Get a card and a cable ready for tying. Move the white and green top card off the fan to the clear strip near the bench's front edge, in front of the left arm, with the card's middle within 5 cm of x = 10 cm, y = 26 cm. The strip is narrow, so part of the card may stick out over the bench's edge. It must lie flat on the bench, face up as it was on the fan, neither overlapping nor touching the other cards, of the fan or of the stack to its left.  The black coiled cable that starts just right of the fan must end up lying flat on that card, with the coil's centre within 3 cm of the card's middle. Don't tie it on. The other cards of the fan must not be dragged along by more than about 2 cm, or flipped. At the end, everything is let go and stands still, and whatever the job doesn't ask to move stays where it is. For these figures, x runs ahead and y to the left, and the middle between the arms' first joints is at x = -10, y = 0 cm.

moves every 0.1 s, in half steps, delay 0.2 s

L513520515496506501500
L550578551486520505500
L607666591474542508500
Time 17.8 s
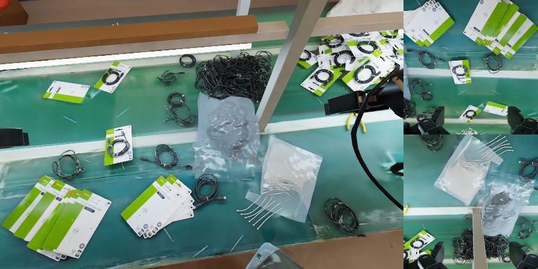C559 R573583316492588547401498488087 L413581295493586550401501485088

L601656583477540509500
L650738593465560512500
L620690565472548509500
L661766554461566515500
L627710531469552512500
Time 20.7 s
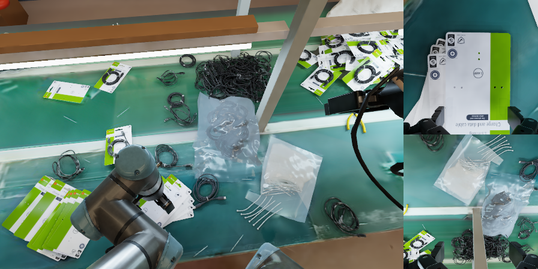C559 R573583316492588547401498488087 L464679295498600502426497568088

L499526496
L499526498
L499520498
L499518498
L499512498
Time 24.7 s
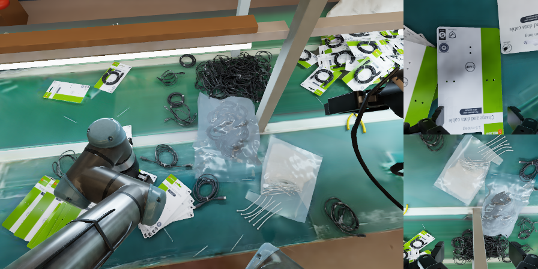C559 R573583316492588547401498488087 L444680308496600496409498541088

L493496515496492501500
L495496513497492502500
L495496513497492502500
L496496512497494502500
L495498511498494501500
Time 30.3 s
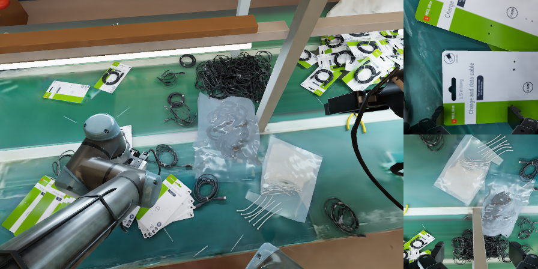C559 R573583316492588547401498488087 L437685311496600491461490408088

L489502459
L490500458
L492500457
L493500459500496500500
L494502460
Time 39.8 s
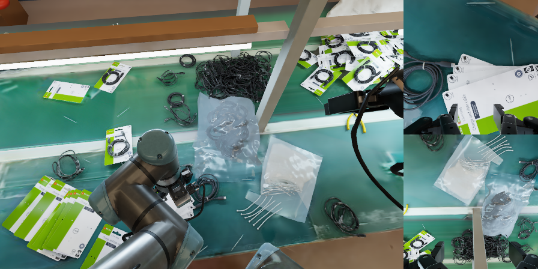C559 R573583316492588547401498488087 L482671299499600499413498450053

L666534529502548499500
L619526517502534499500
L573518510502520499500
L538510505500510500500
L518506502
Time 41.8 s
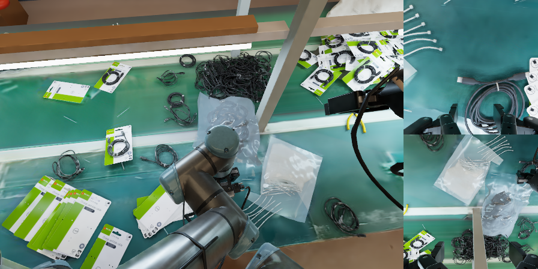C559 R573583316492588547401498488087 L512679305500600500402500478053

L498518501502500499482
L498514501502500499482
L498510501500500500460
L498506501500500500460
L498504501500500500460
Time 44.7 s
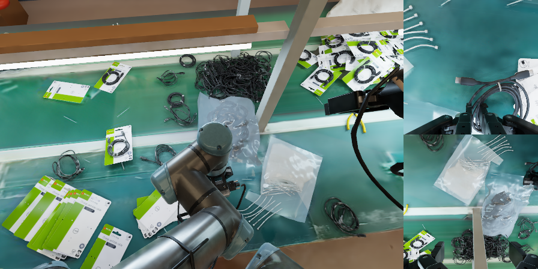C559 R573583316492588547401498488087 L506674305500600500404500473014

L276474412500440500490
L259488385500434500490
L307496400500446500490
L291510375500438500490
L292528355500434500490
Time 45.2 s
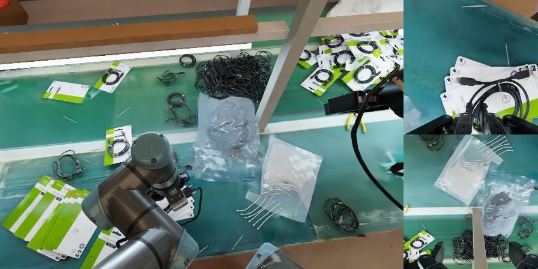C559 R573583316492588547401498488087 L473669294500600500416500446014

L337526382498446501490
L340540368498442501490
L356548369498444501490
L371554373500448500490
L398548395500458500490
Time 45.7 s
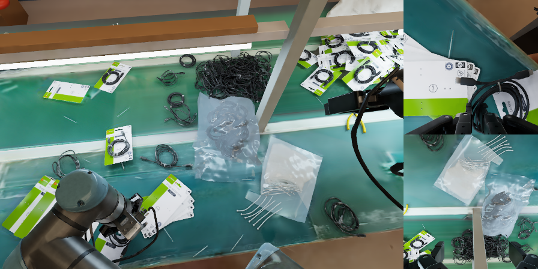C559 R573583316492588547401498488087 L445672275500600500437500423014

L433536427500472500490
L462522456500482500490
L480512475500490500490
L491506487
L495504493
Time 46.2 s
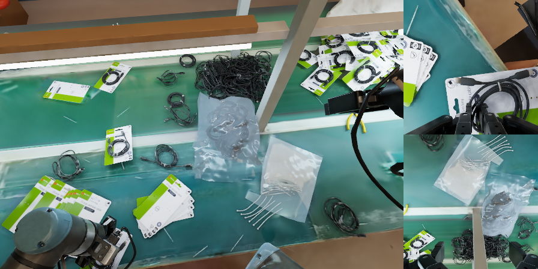C559 R573583316492588547401498488087 L431678261500600500453500412014

L498502497
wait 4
L500502500
L500504500
L500506500
L501508502
L501508502
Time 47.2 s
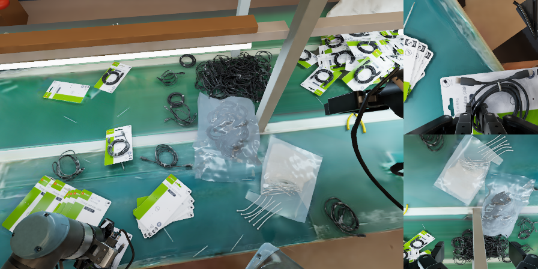C559 R573583316492588547401498488087 L430679260500600500455500411014

L501508502
L500508500
L500508500
L500508500
L500508500
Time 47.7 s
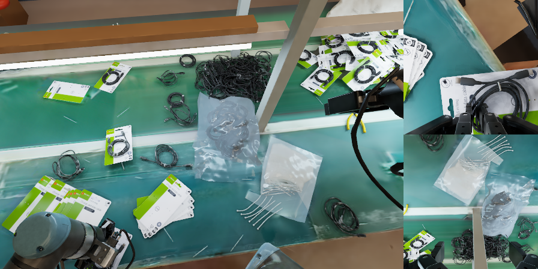C559 R573583316492588547401498488087 L430680260500600500455500411014

L500508500
L500508500
L500508500
L500506500
L501504502
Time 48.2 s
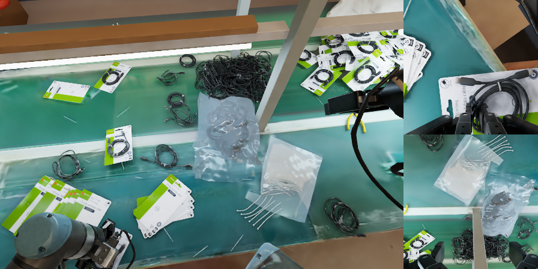C559 R573583316492588547401498488087 L430681260500600500455500411014

hold
hold
hold
hold
hold
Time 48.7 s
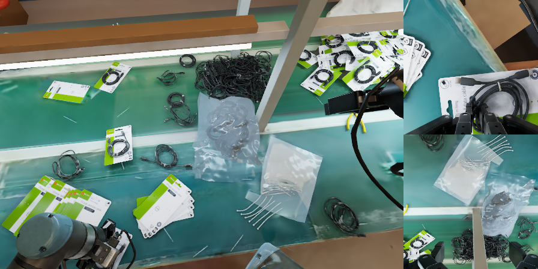C559 R573583316492588547401498488087 L430681260500600500455500411014

L500500500500500500526
L500500500500500500526
L499500498500500500526
L499500498500500500526
L500488500500500500517
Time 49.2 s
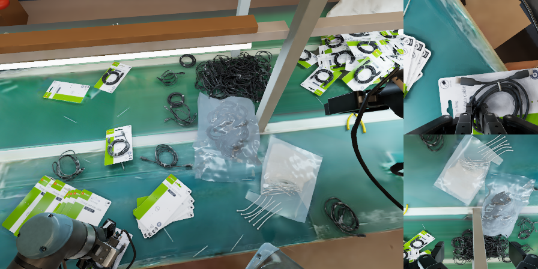C559 R573583316492588547401498488087 L430682260500600500455500411018

L500478500
L500466500
L501458502
L501454502
L501450502
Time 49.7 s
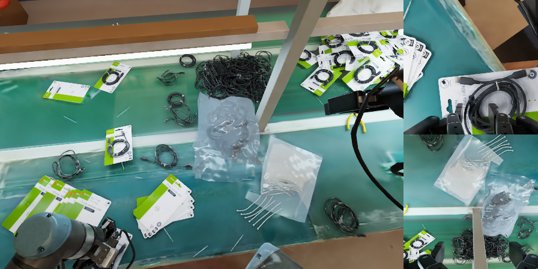C559 R573583316492588547401498488087 L430680260500600500455500411040

L501454502
L500452500
L500452500
L500450500
L500450500
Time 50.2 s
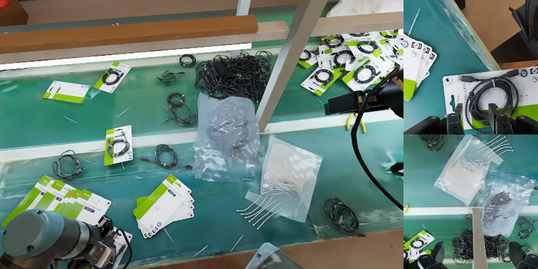C559 R573583316492588547401498488087 L430673260500600500455500411040

L501448502
L501460502
L501472502
L501484502
L498490501
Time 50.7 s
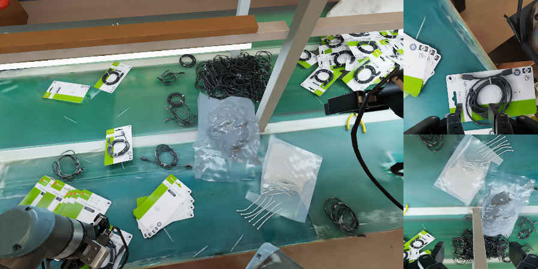C559 R573583316492588547401498488087 L430666260500600500455500411040

L498496501
L498498501
hold
hold
hold
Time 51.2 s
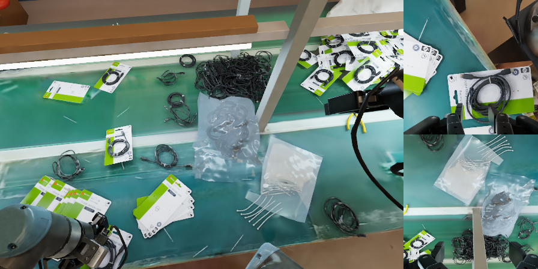C559 R573583316492588547401498488087 L430664260500600500455500411040

hold
hold
hold
hold
hold
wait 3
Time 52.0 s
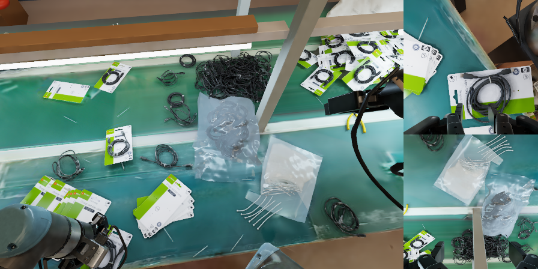C559 R573583316492588547401498488087 L430664260500600500455500411040

hold
hold
hold
hold
hold
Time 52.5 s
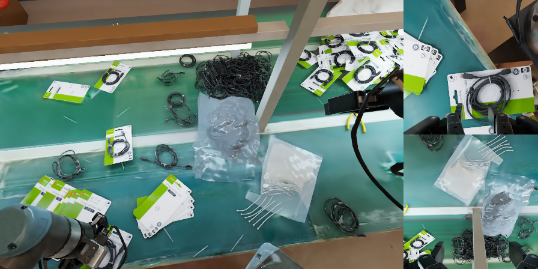C559 R573583316492588547401498488087 L430664260500600500455500411040

done
